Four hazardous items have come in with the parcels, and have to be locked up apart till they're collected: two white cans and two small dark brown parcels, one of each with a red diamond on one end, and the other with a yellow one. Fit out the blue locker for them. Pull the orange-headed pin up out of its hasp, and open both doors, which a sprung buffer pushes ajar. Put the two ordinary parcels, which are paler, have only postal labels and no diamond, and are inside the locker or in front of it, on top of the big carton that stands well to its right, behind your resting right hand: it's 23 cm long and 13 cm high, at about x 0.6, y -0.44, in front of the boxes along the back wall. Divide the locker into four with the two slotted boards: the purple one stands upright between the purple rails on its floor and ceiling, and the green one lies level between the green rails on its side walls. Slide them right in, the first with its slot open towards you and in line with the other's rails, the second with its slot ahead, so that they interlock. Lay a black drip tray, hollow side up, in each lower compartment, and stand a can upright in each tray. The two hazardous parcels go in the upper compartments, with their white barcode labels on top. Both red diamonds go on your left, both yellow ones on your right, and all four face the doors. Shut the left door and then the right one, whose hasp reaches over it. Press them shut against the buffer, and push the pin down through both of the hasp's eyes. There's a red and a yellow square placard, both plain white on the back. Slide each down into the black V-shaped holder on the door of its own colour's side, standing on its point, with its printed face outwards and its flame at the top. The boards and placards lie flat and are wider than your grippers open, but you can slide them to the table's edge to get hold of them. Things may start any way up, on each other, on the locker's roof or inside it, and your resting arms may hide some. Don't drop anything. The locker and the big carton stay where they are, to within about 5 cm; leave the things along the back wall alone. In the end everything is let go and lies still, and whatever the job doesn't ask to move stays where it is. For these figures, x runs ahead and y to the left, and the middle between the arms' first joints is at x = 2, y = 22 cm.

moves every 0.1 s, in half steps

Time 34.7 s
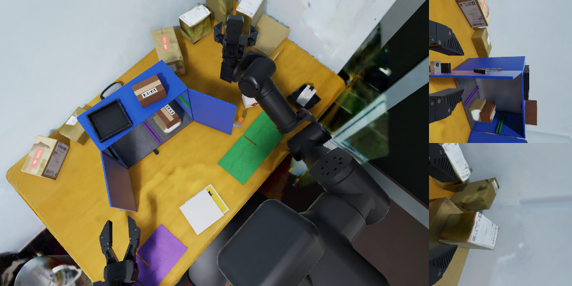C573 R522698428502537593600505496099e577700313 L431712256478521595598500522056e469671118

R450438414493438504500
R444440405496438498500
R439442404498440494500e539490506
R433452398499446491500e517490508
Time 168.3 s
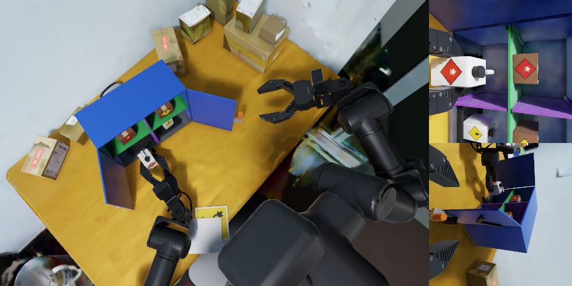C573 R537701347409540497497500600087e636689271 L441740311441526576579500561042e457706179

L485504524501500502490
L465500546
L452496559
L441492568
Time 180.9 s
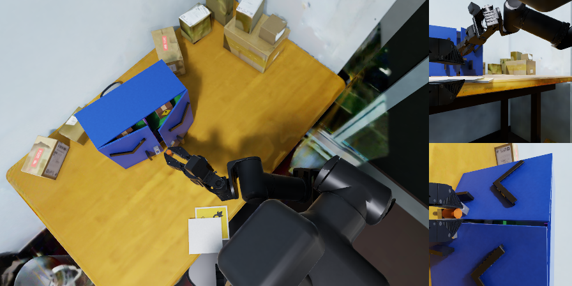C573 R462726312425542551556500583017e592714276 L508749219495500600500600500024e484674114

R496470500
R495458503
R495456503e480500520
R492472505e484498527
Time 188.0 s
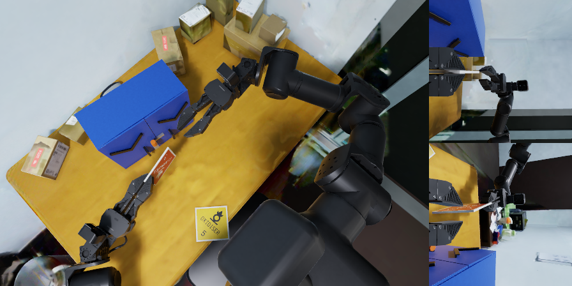C573 R480685316430531436433500574025e608675327 L457690286554491583584500445005e443686153

L491486508
hold
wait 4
R511506484514484503500 L482516509483496487496
R520512468529468505500 L463532516465492475496
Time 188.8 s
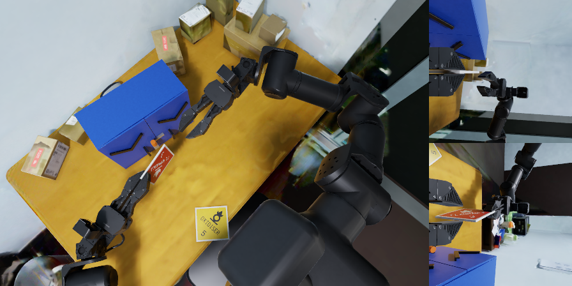C573 R481686314434535433427495568025e606675328 L454691288552495585584490447005e441684154

R518516458540456507500 L456540516448488471496
R516520454547450510500 L458542515439486468496
R509520454550448511500 L468536509436484474496
R504520457551448513500 L475532506437480479496
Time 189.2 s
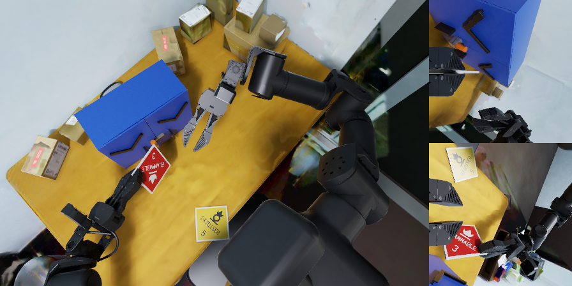C573 R485692305457556429410472532025e597676331 L445701291543524587583451472005e437676153

R499518461552448514500 L483522504443478484496e483478514
R495518463552450514500 L487518501447478491496e485490524
R489518464553452516500 L489512502454476494496
R486518464556452517500 L488510500457474496496
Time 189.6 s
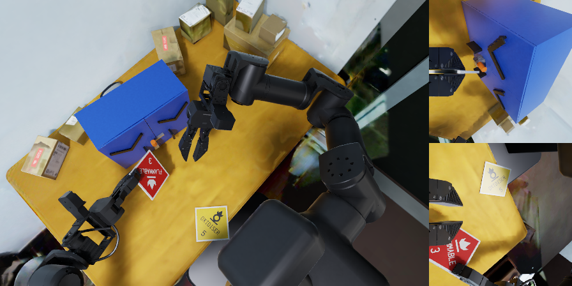C573 R485697298474578443410460486025e584676333 L442707291530554579580441510005e433674158

R484518463556452517500e437466521 L490516499458472498496
R480518465556452517500e437458521 L491522501460470500496
R479522471560454512500 L492524503460466500496
R475520468560454512500 L494526502461462499496
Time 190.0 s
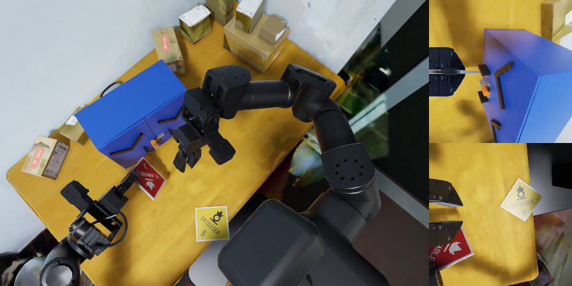C573 R481702293480594473425467442025e570671336 L439711290512576564572449547005e432675166

R470520464559454510500e416466502 L499528506460460497496
R468524468561456506500e409454499 L502534506460456497496
R466526472562456501500 L518532517455454493496
R463528471562454496500 L536534522451454486496
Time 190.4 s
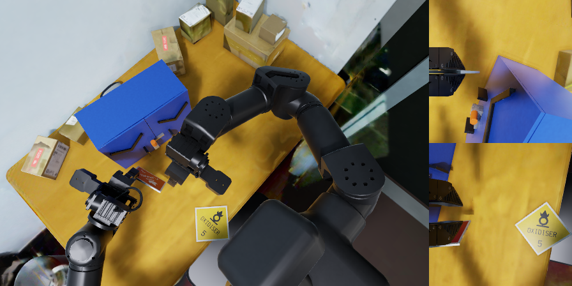C573 R474707287480598508449497414025e552663334 L439719292498593537548468582005e432678180

R467524478549464495500e405418482 L556520528458470482496
R475518487540472496500 L561510525465484482496e471416592
R486508497522486498500 L526500514480494494496
R495504496506494498500e485480495 L500498504492500503496
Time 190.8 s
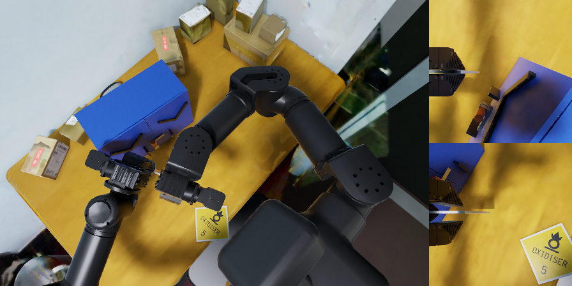C573 R470711285479594527463518409025e539653331 L448720296504598519536481591005e429671197

Re498486501 L496504498
hold
hold
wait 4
R497514507
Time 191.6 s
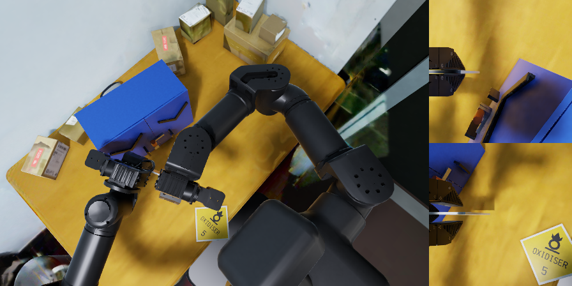C573 R469711285479594527464518409025e539651331 L448720296504598518536482591005e429671197

R494530513
R494540513e502484503
R495538510e498472504
R492532517
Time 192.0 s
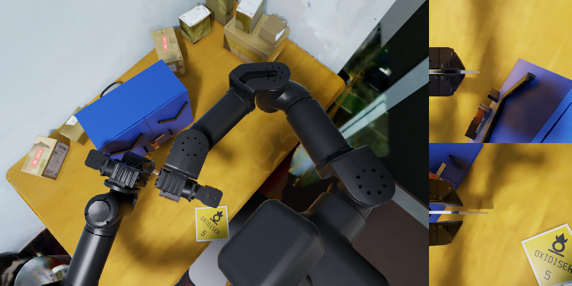C573 R468718287479594526464517408025e539649332 L448720296504598518536482591005e429671197

R494532516
R497520507502500499475e497488499
R500508500500500500475e496484500
R498498501501500502483
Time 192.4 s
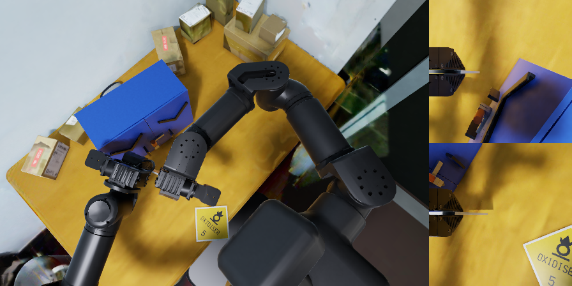C573 R467721288480594527463518409005e539648332 L448720296504598518537482591005e429671197

hold
hold
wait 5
L499500498500500500521
L499500498500500500521
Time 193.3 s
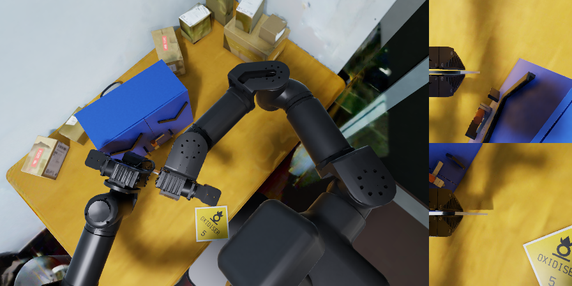C573 R467721288479594527463518409005e539648332 L448720296504598518537482591012e429671197

L499500498500500500518
L500500500500500500508
hold
hold
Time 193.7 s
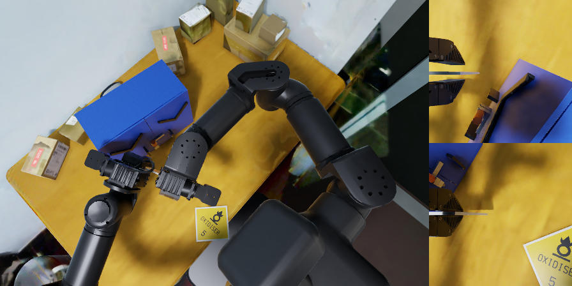C573 R467721288479594527463518409005e539648332 L448720296504598518536482591025e429670196

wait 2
L501468494502500499500
L499436487503498498500
Re494472499 L493430481518486484500
Re493464500 L494446473530476469500e484480401
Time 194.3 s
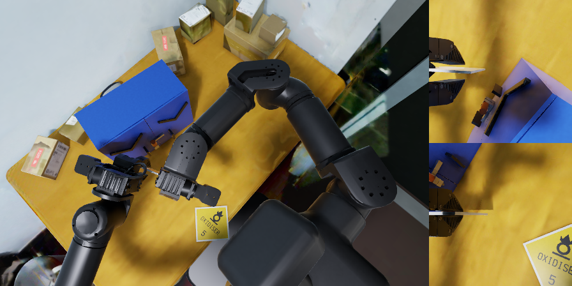C573 R467721288479594526463517409005e539646332 L448710293512596526528471592025e427666189

L494470461535468459500e498502371
L499478461536464456500
R498492497488514500496 L501496461534462457500
R492482495475530502496e516486511 L502504463534460460500
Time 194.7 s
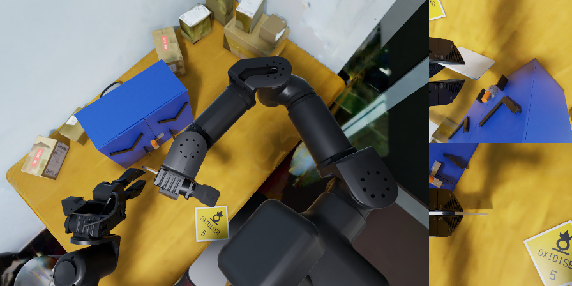C573 R467720288481596522457512411005e540643332 L447706286528578556491444582025e430667162

R484472501463546502496e530488517 L509518461530460465500e564558388
R482466509461554501496 L515530460528458466500
R481464512458556501496 L526540455529458475500
R483466511455554500496 L535550447527458483500
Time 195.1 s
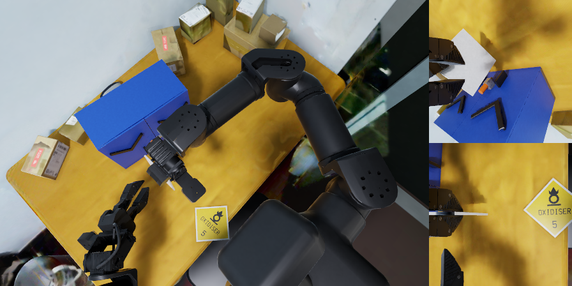C573 R464713288485599500427489432005e547643336 L449710280520557580458432560025e442673142

R481464512457556499496 L562556437525468494500e553464412
R481462515456556497496 L576556433527474502500e555476427
R479460516457556496496 L594558421531480508500
R477458519459558495496 L608562410531484511500
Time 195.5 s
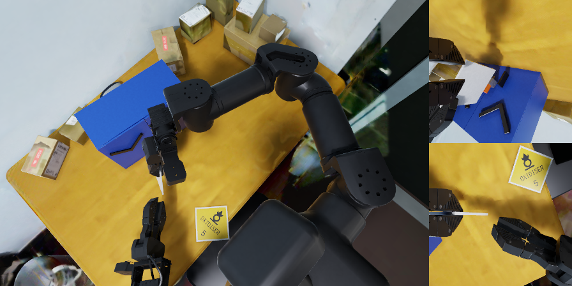C573 R460705290482595476407476473005e553646339 L461717268501535594455417532025e453668128

R471452518460558493496 L620566405529490512500e586522445
R469446522460558493496e510520501 L615564405529490515500e612542445
R460440526464560492496e498516497 L613568406525494517500
R455438526467560490496 L612566412522496519500
